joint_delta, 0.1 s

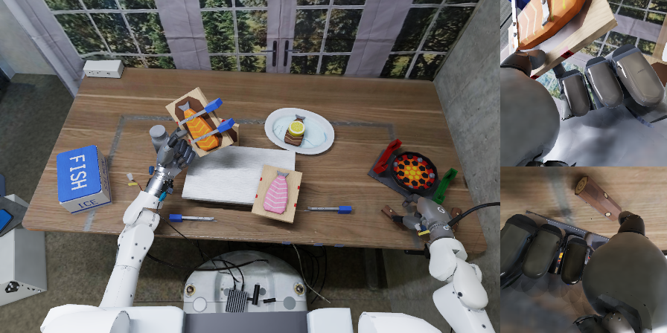R joints -111 -41 30 -123 -22 -19 10, 368 -482 62, 27 22 -94, -64 77 0, 45, tips -60 -132 238, -59 -189 237, -25 -143 134, -4 -144 128, 9 -151 122. L joints 64 15 3 -90 -57 -4 -30, 544 160 255, 14 -71 69, 81 -32 -49, 8, tips -76 150 218, -74 165 218, -40 140 131, -21 144 128, -4 149 121. Camera -2 -2 986, 50 -2 -86, -1 -100 1

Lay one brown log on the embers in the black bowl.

R509499490515497507494503t500499500i500500500 L500500500500500500500492t500500500i500500500r500500500l500500500
